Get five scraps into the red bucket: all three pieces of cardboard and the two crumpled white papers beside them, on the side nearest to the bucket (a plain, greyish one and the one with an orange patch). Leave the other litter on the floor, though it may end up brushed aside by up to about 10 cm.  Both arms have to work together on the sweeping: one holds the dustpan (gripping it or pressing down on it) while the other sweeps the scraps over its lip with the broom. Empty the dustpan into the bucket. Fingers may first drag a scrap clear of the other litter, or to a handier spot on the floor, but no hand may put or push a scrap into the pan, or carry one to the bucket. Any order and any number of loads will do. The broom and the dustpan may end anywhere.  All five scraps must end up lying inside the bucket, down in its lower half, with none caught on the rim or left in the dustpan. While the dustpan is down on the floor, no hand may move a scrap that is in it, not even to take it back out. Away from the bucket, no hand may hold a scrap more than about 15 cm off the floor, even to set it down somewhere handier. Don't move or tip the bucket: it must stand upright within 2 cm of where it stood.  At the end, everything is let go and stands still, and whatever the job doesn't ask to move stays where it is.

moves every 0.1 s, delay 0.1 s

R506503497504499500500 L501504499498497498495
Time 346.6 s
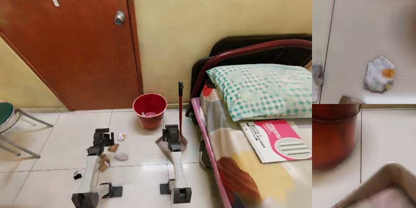C552 R523747354495565576600502505074 L398750346496569573600499506074

R511505494507498500500 L502508498497495496495
R521512489513496500489 L503517496493489493488
R527518487517494500489 L505526495490485491492
R528520497519492501495 L505534492486481490486
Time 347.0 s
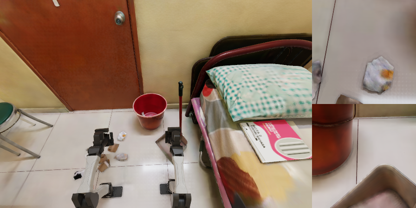C552 R530749350495556583600503504060 L399751346495569572599494512055

R525515510520490502500 L505539489484479489493
R523508523522487504500 L504541485483477490488
R524505528522486504500 L503541483483476491500
R527504523522485503500 L503542482483475492500
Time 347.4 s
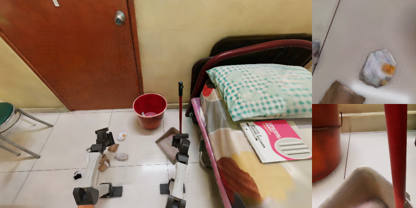C552 R541754351491542590600506507059 L401758346491576564595487529041

R528504517522484502500 L502543481482474492500
R527507504522484499500 L501542480483474494500
R525510496521484497500 L501541479484473495500
R510507494515486496500 L500540478484473497500
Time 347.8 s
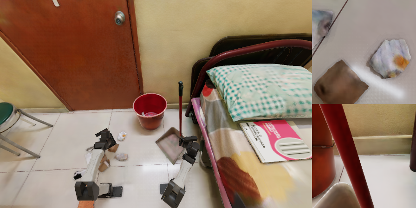C552 R555757355483520596598507516059 L402767343483584551583484554040

R498503497510488496500 L500538478485473498500
R491498500506491496500 L498537478486472499500
R491502500503494498500 L497537477486472500500
R494508499500496500500 L496536477487472502500
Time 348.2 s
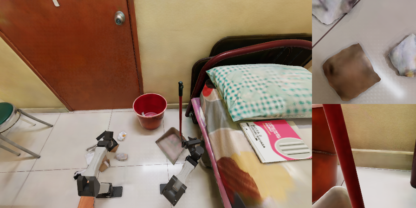C552 R557755354476511596597502524059 L403775340475589537566487574040

R495511499499497501500 L495535477488472503500
R496512499498498501500 L494534476489472505500
R496513499498498502500 L493532476490472507500
R496513498498499502500 L491530477491472508500
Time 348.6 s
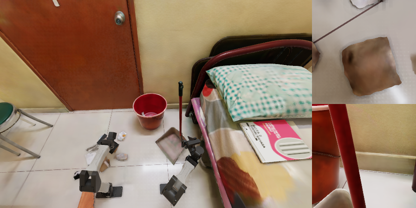C552 R556754354475510596597500525059 L402782337466591523545494589040

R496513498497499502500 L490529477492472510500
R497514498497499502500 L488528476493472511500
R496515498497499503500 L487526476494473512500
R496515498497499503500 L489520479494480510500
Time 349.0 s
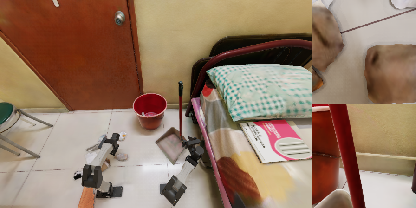C552 R556754355475510596597500525059 L401788334457589511524499597040

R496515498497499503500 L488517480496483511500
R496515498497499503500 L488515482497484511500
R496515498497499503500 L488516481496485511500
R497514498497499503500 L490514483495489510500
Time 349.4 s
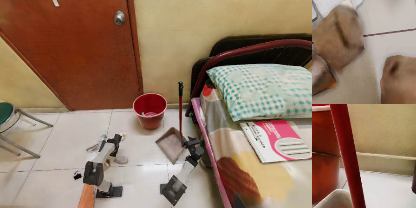C552 R556754354475510596597500525059 L399792331449586503506500600040

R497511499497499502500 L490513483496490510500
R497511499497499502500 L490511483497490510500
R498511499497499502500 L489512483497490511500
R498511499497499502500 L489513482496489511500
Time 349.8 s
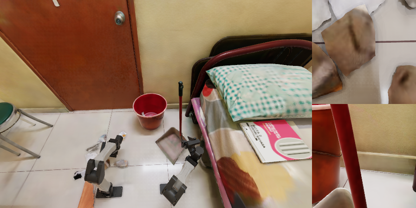C552 R556755354475510596597500525059 L398794330443582498495499600040

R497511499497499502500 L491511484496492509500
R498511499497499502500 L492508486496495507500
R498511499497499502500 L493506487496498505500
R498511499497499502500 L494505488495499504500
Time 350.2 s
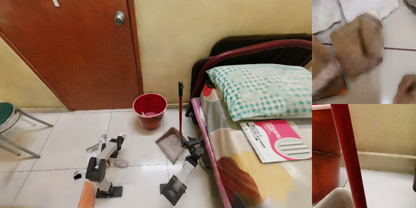C552 R556755354475510596597500525059 L397795329439579495488497599040

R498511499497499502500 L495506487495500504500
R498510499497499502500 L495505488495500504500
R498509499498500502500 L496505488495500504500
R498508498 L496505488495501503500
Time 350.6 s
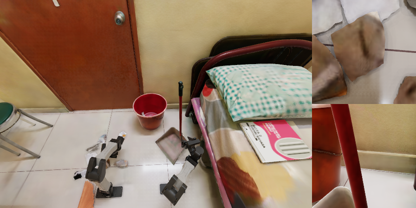C552 R556756354474511596597501526059 L396795329439579495487497599040

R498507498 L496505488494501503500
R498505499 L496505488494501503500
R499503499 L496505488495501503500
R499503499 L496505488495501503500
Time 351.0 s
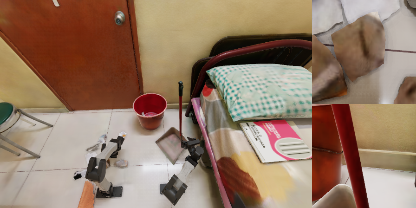C552 R556757354474511596597501526059 L396795329439579494487497599040

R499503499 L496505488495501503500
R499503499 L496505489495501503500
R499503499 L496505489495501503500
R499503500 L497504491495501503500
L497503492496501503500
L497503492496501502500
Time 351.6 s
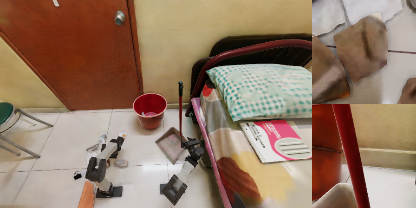C552 R556757354474512596597502526059 L396796328438578494488498599040

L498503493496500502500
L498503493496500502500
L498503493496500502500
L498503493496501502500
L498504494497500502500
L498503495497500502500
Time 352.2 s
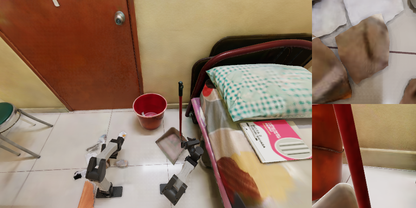C552 R555757354474512596596502526059 L396796328438578493488499599040

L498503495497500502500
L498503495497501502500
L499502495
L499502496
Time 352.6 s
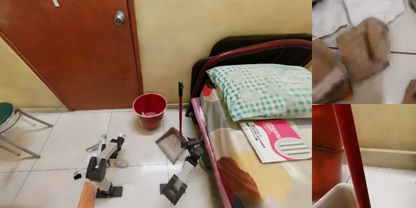C552 R555757354474512596596502526059 L396796327437578493488500599040

L499502495
L498502495
L498502495
L499503494
L499503492
L499504489498502501500
L499504487
L500502489
L501499493501502500500
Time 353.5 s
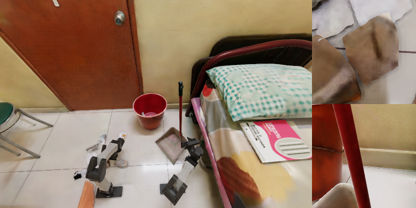C552 R555757354474512596596502526059 L396798324437577490489503599040

L502498494502503500500
L501499493502503500500
L501500492501503500500
L501500492501503500500
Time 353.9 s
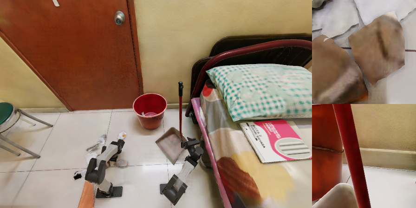C552 R555757354474512596596502526059 L396798321437577492490502599040

L501500493501503500500
L502500493501503500500
L502500493501503500500
L501500493501503500500
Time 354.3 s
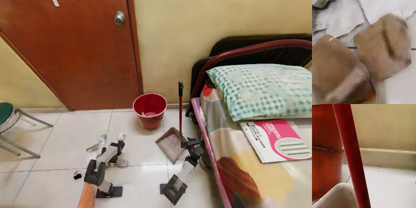C552 R555757354474512596596502526059 L397798319437577493492502600040

L501500492501503500500
L501500492501503500500
L501500493501503500500
L501501493501503500500
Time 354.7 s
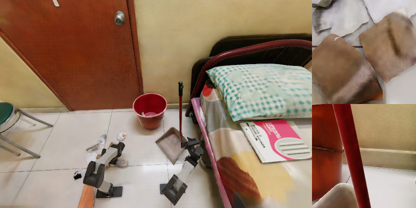C552 R555757354474512596596502526059 L397799316437577494494502600040

L501501492501503500500
L501501492501504500500
L501501492501504500500
L501501492501503500500
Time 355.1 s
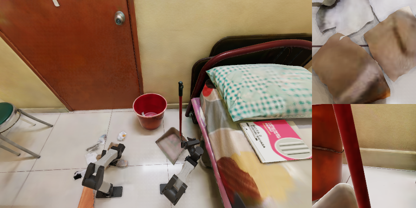C552 R555757354474512596596502526059 L397799314437577496496502600040

L501501494501503501500
L501503495
L501504495
L500503496
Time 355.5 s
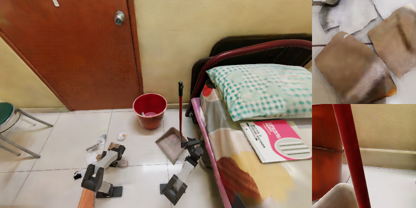C552 R555757354474512596596502526059 L398800312436577497498503600040

L500504498
L499506501
L499506501
L499508501
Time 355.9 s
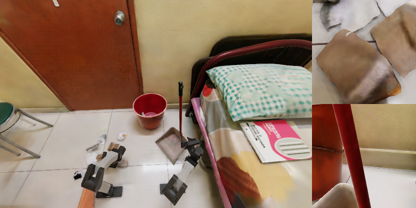C552 R555757354474512596596502526059 L398802311436577497499502600040

L499509500
L499510500
L499511499
L499511500
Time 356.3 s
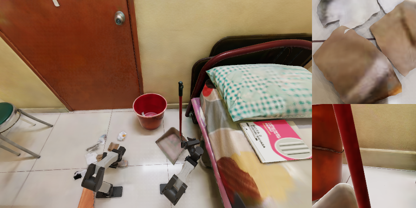C552 R555757354474512596596502526059 L398803311436577498499501600040

L499511498
L500500500
hold
L500499500
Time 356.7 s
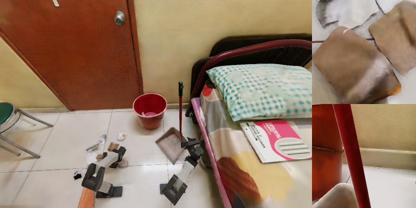C552 R555757354474512596596502526059 L398803312436577499499501600040

hold
R498501505501498499500 L508499503500502498500
R496502510502496498500 L515499505500503497500
R493503521505492496496 L529499508500507494500
R492501529508490494500 L540499510499509492500
R492497533511489492500 L545499510499510491500
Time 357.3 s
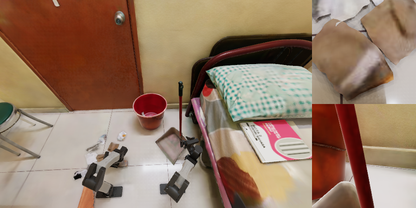C552 R553763359468512594595503531052 L404803314438578504507500600040

R492490536514488490500 L546500509498510492500
R492482538517487488500 L546500508497511493500
R492478539518486488500 L545501507497511495500
R495477527515489490500 L540493506497510496500
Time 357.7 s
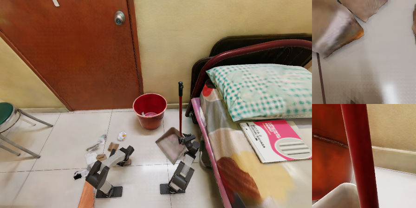C552 R550767369458508591591497542055 L419802318444582513521500598040

R498478515512493492500 L534485505498509498500
R500479506509496494500 L518474506498506498500
R501482504507497495500 L505467506497504498500
R501485503505497496460 L490478513497506498500
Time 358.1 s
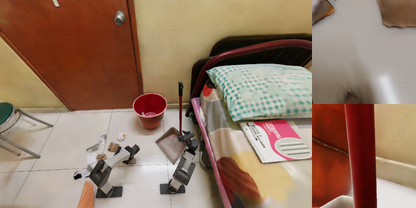C552 R549765372455504589589491545055 L428796322447583518530498595040

R501486503505498496460 L482488521497508498500
R501486503505498496460 L476494528498511498500
R501486503505498496480 L476495535501513498500
R501486503504498497484 L478493538503515499500
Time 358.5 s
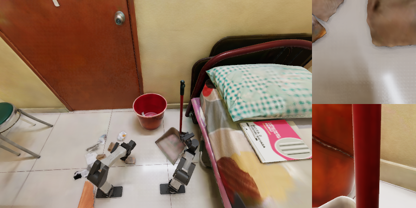C552 R549765372454504589588489546017 L420794328449584517534501594040

R501486503504498497484 L476492539504515500496
R501486503504498498484 L473492539505515502500
R501486503504498498490 L471492539506514503500
R501486503504498498490 L467494536507513505500
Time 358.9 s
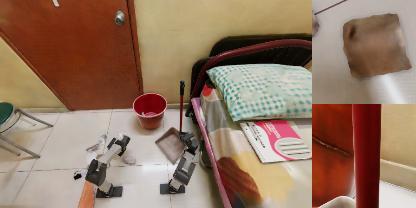C552 R549765372454504589588489546017 L411794338451584524544500590036

R501486503504498497490 L464496533506513506500
R501486503504498497490 L462499530505512507500
R501486503504498497490 L460502525504511509500
R502486503504498498490 L459504523504511510500
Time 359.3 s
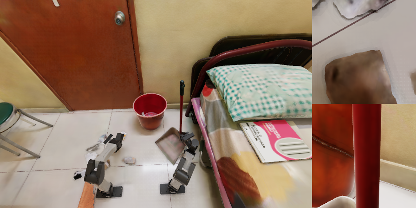C552 R549765372454504589588489546017 L399794347450580532551497586036

R502486504504499498490 L459506521503510511500
R502487503504499498490 L466512517502508509500
R501489503503499498490 L474518514502507508500
R502489503503499498490 L485523509501505506500
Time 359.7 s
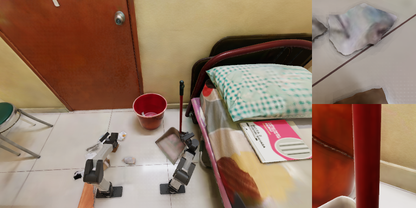C552 R549764372454503589588488546017 L388796352446575538557499582036

R502489503503499498490 L492524504500504504500
R502489502503499498490 L496521504500502502500
R502490502503499499490 L497518503
R501490502503499499490 L500518499499502500500
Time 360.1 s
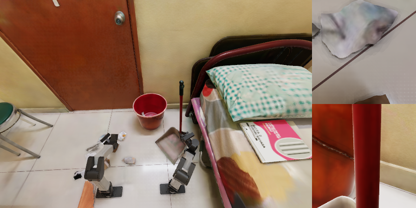C552 R549764372453503588588488547017 L387802353446574540559500581036

R501490502503499499490 L503522493496502499500
R501490502503499499490 L515522488494502498500
R501490502503499499490 L527523486494502497500
R501490502503499499490 L539523483493501497500
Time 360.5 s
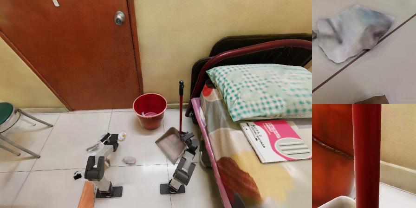C552 R549764372453503588588488547017 L387802354443571541559500581036

R501490503503500499490 L551522481493502495500
R501491503503500498490 L554522478492501494500
R501494502 L554522476491500494500
R502495501 L552521476491499494500
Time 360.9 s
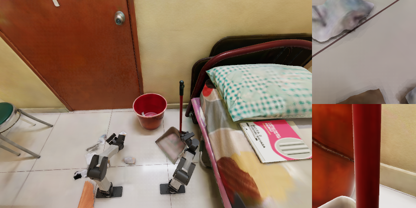C552 R549762373453502588587487547017 L401802354443569544560499580036

R502496501 L551521475491498494500
R501496501 L551521475491498493500
R501496501 L551520475491498493500
R501496501 L550520475491497493500
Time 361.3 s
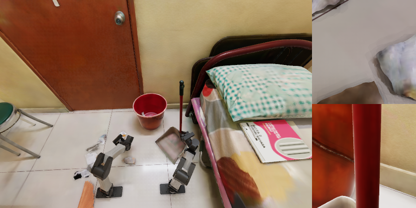C552 R549762373453502588587487547017 L416802352442568544560499580036

R502496501 L551520476491497493500
R502496501 L552520476491497493500
R501496501 L551520476491497493500
R501496501 L551520476492497493500
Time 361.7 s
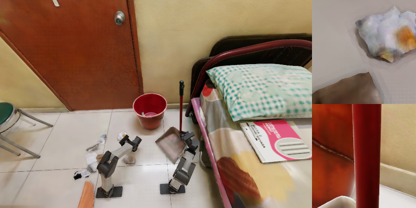C552 R549762373453502588587487547017 L430802350442568544560499580036

R501496501 L551520476492496494500
R502496501 L551521477492496493500
R501496501 L552520478493495493500
R501496501 L553520478493495492500
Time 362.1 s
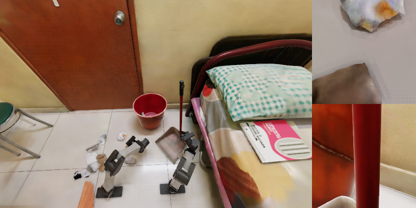C552 R549762373453502588587487547017 L443802348441568544560501580036

R501496501 L552519479493494492500
R502496501 L535500483494495495500
R502496501 L525485486495496496500
R501496501 L512485488495496497500
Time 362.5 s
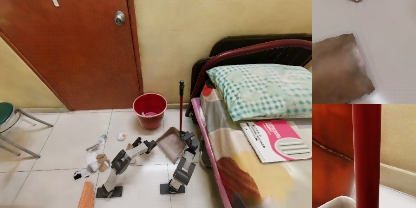C552 R549762373453502588587487547017 L458802345444572542558498581035

R501496501 L497480497495498500500
R501496501 L487480504494499500500
R501496501 L481482516492502499507
R501496501 L477483529492503496507
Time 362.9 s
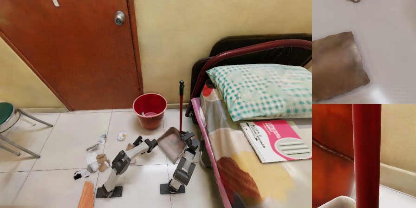C552 R549762373453502588587487547017 L457797346444573538557501582039

R501496501 L476484534493505494500
R502496500 L478486535494508493500
R501497500 L482487536496510492500
R501498500 L485485537498511491500
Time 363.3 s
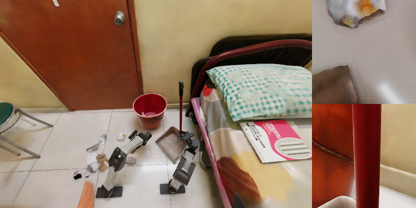C552 R549762373453502588587486547017 L446796356446578533558507581042

L484485539500512491500
L482485539501512492500
L481485538502512493500
L479486538503512494500
